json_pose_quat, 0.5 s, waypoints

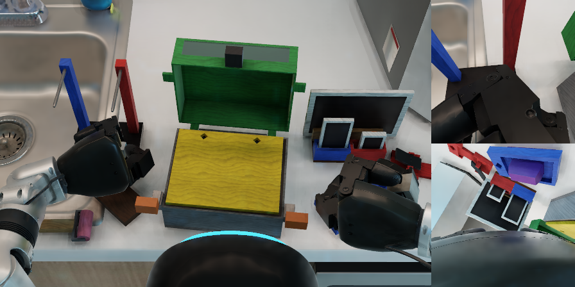R 309 -157 123, 89 -10 -44, -11 90 -42, 38, tips -43 60 122, -40 106 117, -61 44 48. L 408 169 29, 73 -8 -68, -11 -99 0, 15, tips 37 77 120, 38 97 115, 60 45 48. Camera -114 -2 757, 59 3 -81, 4 -100 -2
{"right": {"position": [0.309, -0.157, 0.123], "rotation": [0.505, -0.160, 0.833, -0.157], "gripper": 0.038, "thumb": [-0.043, 0.060, 0.122], "index": [-0.040, 0.106, 0.117], "middle": [-0.061, 0.044, 0.048]}, "left": {"position": [0.408, 0.169, 0.029], "rotation": [0.023, 0.916, -0.053, 0.397], "gripper": 0.015, "thumb": [0.037, 0.077, 0.120], "index": [0.038, 0.097, 0.115], "middle": [0.060, 0.045, 0.048]}}

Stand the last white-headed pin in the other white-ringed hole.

{"right": {"position": [0.281, -0.112, 0.131], "rotation": [0.486, -0.291, 0.775, -0.281], "gripper": 0.030, "thumb": [-0.043, 0.063, 0.122], "index": [-0.040, 0.104, 0.116]}, "left": {"position": [0.388, 0.169, 0.050], "rotation": [0.022, 0.916, -0.053, 0.397], "gripper": 0.024, "thumb": [0.038, 0.075, 0.121], "index": [0.038, 0.098, 0.115]}}
